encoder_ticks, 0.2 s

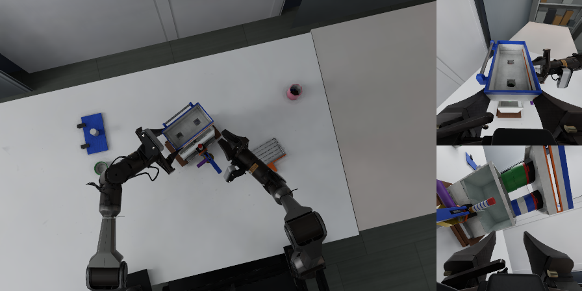R joints 14 109 -43 -27 -59 -54, 452 -127 157, 83 55 -12, 30 -26 92, 56. L joints -15 110 -97 -60 51 74, 466 33 262, 38 -77 -51, -90 -44 0, 76. Camera 237 -64 1499, 15 -3 -99, -22 -98 0
2206,3290,1564,1736,1376,1430,56,1878,3302,942,1367,2631,2891,76

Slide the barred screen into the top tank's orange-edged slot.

2206,3290,1564,1736,1376,1430,56,1876,3311,983,1332,2605,2947,35
